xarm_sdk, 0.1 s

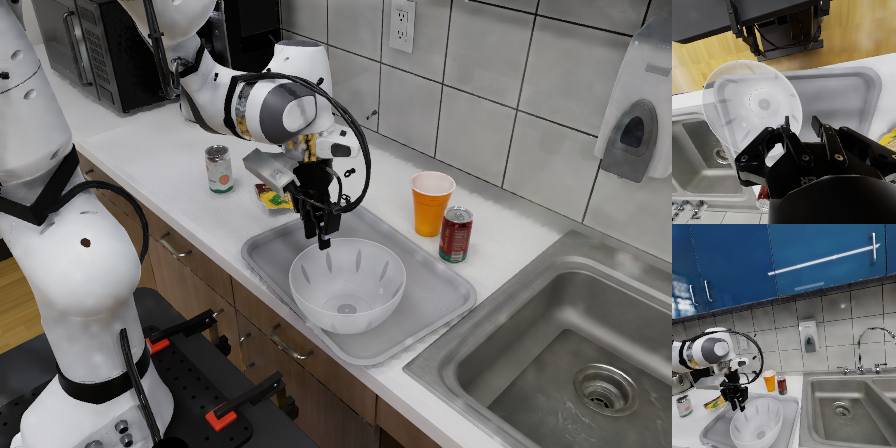R 404 13 107, -2 -10 -100, 17 98 -10, 45. Camera -140 -603 724, 56 59 -58, 72 -69 0
arm.set_servo_cartesian([403.6, 12.7, 106.9, -174.3, 0.0, 170.1])
arm.set_gripper_position(434)

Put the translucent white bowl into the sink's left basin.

arm.set_servo_cartesian([401.6, 8.9, 81.3, -174.3, -0.2, 170.0])
arm.set_gripper_position(437)
